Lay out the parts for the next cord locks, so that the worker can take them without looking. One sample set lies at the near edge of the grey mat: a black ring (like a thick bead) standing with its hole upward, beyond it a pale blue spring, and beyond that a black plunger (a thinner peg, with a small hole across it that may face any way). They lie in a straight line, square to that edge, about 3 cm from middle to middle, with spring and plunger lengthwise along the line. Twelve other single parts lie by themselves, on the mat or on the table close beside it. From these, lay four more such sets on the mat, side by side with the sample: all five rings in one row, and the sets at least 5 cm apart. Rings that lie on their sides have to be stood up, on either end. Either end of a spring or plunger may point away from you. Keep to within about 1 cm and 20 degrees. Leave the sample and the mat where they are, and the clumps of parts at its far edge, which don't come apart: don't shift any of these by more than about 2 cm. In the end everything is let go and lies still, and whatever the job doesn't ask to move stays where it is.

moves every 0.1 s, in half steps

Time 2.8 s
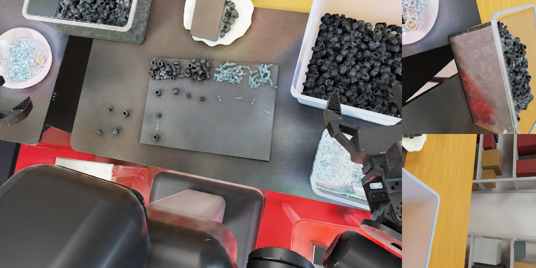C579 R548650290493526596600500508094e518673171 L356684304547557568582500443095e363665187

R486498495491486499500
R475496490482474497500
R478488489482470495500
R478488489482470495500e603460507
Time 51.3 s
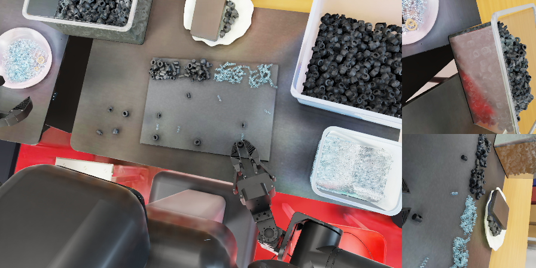C579 R491707266472540587595500531015e573634192 L356684304547557568582500443095e363665187

R500506497498500499514e502502521
R500504497498500499512e503500524
R500502500501498498509
hold
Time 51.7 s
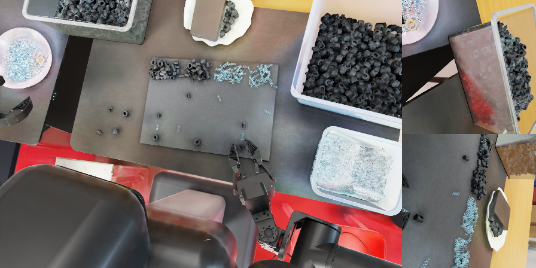C579 R491707265472541587595500531025e574634195 L356684304547557568582500443095e363665187

hold
hold
hold
hold
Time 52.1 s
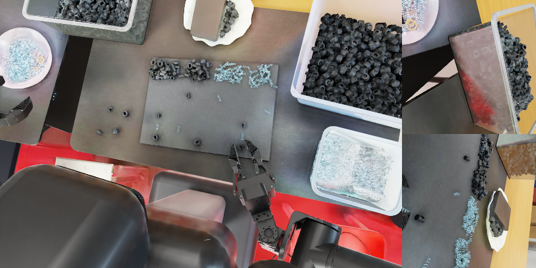C579 R491707265472541587595499531026e574634195 L356684304547557568582500443095e363665187

hold
R500486500496498499500
R500472500492498497500
R505466506483492493500
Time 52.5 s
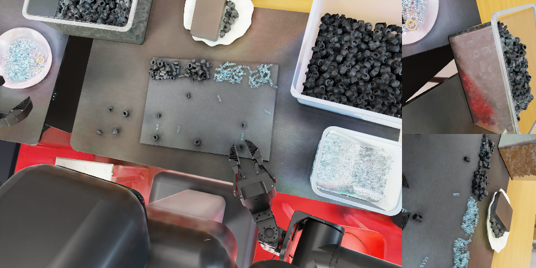C579 R491705265471546584594499533026e575629194 L356684304547557568582500443095e363665187

R509472511471486489500
R517472522470484486494
R513472526473484486494
R516478529473484483494
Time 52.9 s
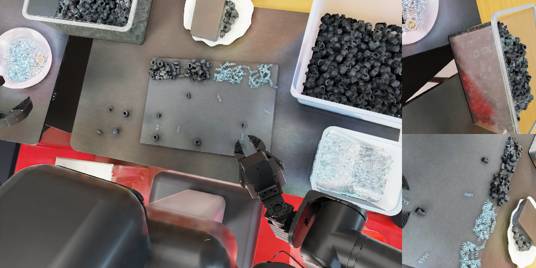C579 R494703267468568566590499544021e579617194 L356684304547557568582500443095e363665187

R516480529474482482500
R517482532477482481500
R516484533478482479500
R517488534479482478500
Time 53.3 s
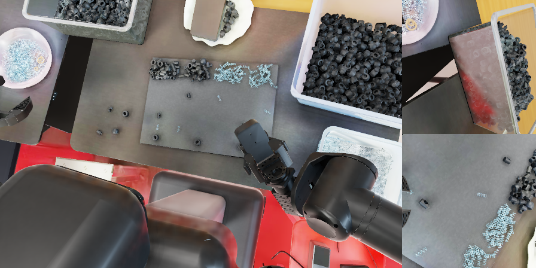C579 R498702270472584546583498555019e579617203 L356684304547557568582500443095e363665187

R521490537479482478500
R520492534477482477500
R522492535478482475500
R520494534480482476500e473508608
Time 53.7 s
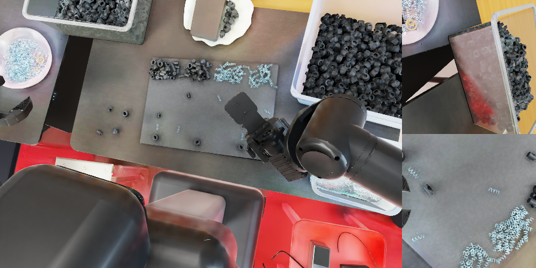C579 R502702274483595526574495567019e575623222 L356684304547557568582500443095e363665187

R520496531480484473500e466494608
R522498528479484471500
R520500527478482472500
R522502525481482472500
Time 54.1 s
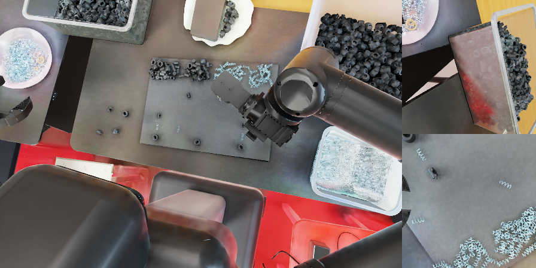C579 R505702279500599510563492577019e567621243 L356684304547557568582500443095e363665187

R521502522481484472500e445450591
R514500512488490482500e464450558
R517498514493492483500
R515502510489490480500
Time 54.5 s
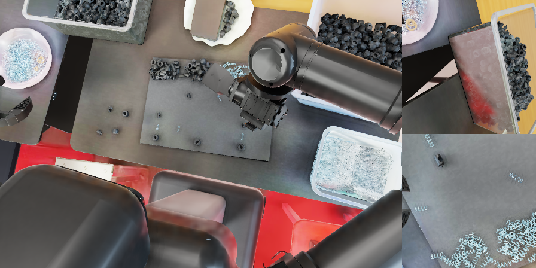C579 R508702282512599503557491582019e559614254 L356684304547557568582500443095e363665187

R510502510488490482500
R510502507494494488500e468460531
R508504506494494488500e465456532
R510502507494490484500
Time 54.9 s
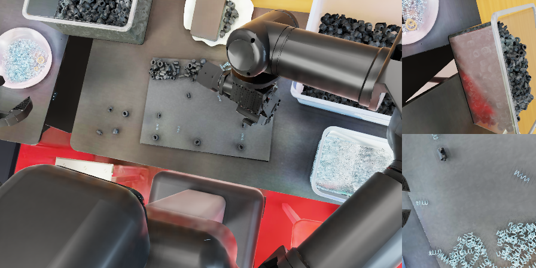C579 R509703283522598498551491586019e551608262 L356684304547557568582500443095e363665187

R510508507491490481500
R509508504492492484500
R503504502496496492500e470476518
Re487476508
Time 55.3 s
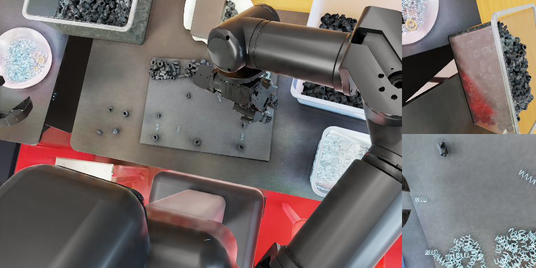C579 R510704284531595494545491589019e543605268 L356684304547557568582500443095e363665187

R504496501
R501500496
hold
hold
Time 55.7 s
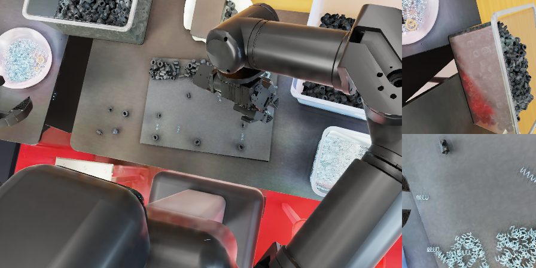C579 R511704285532595495545490589019e543604268 L356684304547557568582500443095e363665187

hold
hold
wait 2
R496514502
R493530503500502500500
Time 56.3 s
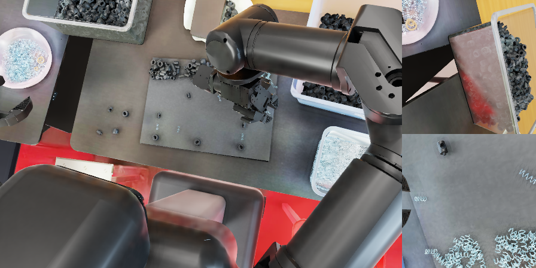C579 R511704284532595495545490589019e542604269 L356684304547557568582500443095e363665187

R494530501
R497522500e481482509
R499514502e480468511
R507504505
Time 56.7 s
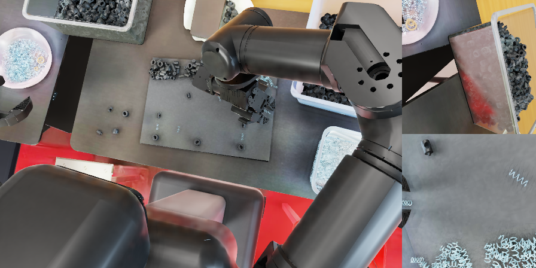C579 R509710284531595494546490588019e539603270 L356684304547557568582500443095e363665187

R506502502501500498494
R500502500500500500494
R500500500500500500490
R499500502500500500491
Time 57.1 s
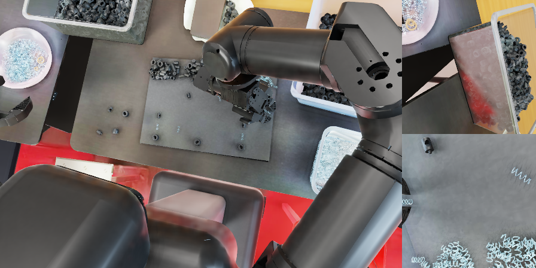C579 R510710284532595494546490588010e539602270 L356684304547557568582500443095e363665187

R500500503500500500493
R502500501500500500495
R499500502500500500495
Re496492502
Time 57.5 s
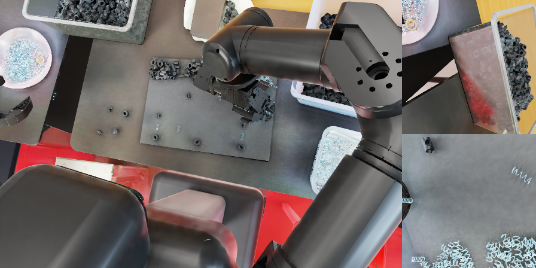C579 R510710285532595494546490588004e539602270 L356684304547557568582500443095e363665187

hold
R502486501500500500504
R501474498
R500466500
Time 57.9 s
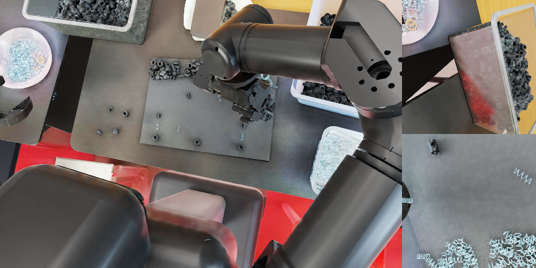C579 R510707284532595494546491588005e539599270 L356684304547557568582500443095e363665187

R499464502e488446499
R499478502e487456501
R505490503
R504500498
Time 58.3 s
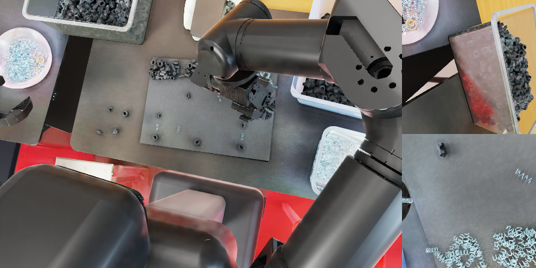C579 R510703285531595494546490588005e538594270 L356684304547557568582500443095e363665187

hold
hold
R486500492500516500500
R470500486500530503500
R470500491500536503500
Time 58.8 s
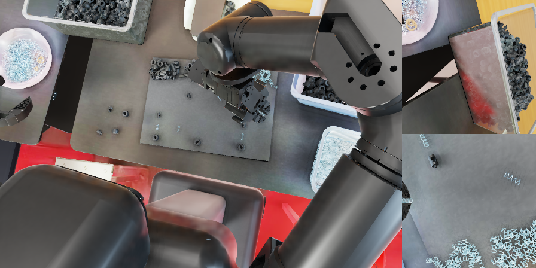C579 R505703282529595489558492581005e536592271 L356684304547557568582500443095e363665187

R471498489500536503500
R469498488500536503500
R469500488500536503500
R469500488502536504500
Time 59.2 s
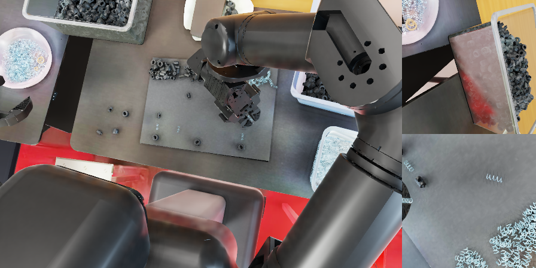C579 R498703279522596482578494563005e535590271 L356684304547557568582500443095e363665187

R468500487502536504500
R468500483500536503500
R468500483500536503500
R468500483502536504500e524508490
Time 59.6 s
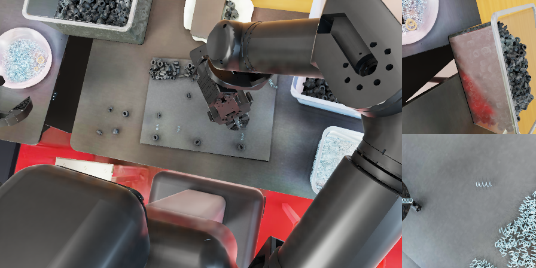C579 R491703276514597479592495540005e537589270 L356684304547557568582500443095e363665187

R468498483502536504500e528510488
R462500478501536506500
R461500480502536504500
R463504479500536503500
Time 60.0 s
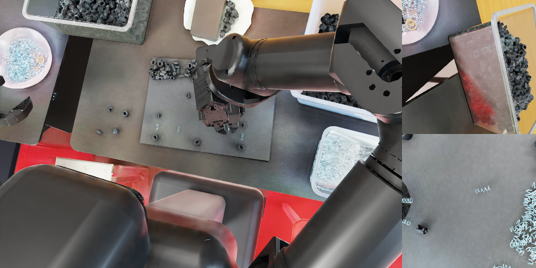C579 R484703274507597478599497517005e541590268 L356684304547557568582500443095e363665187

R468506480500532503500e531532487
R480504486500520503500e534540487
R483510486499518504500
R486516492502520504500
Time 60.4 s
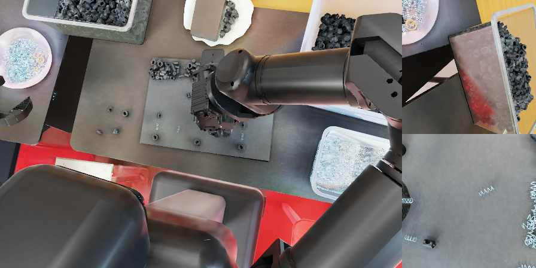C579 R480705271500598479600499497005e546597265 L356684304547557568582500443095e363665187

R489516492500518503500e526544487
R491512491500514500500e528552485
R490508493500510503500
R493506495
